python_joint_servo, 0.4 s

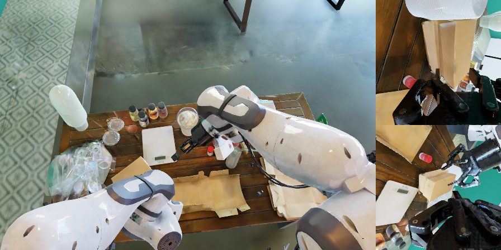R joints 42 2 -22 -135 61 117 -64, 392 43 227, -28 72 -64, -57 41 71, 0. L joints -44 -12 7 -170 97 138 -67, 340 169 115, 68 31 -66, 57 35 75, 60. Camera 44 9 1053, 50 -2 -87, -7 -100 -2
right.servo_j([0.742, 0.039, -0.378, -2.349, 1.060, 2.049, -1.119])
right.gripper.move(0.000)
left.servo_j([-0.762, -0.208, 0.115, -2.967, 1.699, 2.402, -1.176])
left.gripper.move(0.060)

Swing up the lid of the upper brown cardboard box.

right.servo_j([0.740, 0.087, -0.374, -2.316, 1.103, 2.007, -1.165])
left.servo_j([-0.748, -0.153, 0.131, -2.940, 1.763, 2.415, -1.223])
left.gripper.move(0.061)
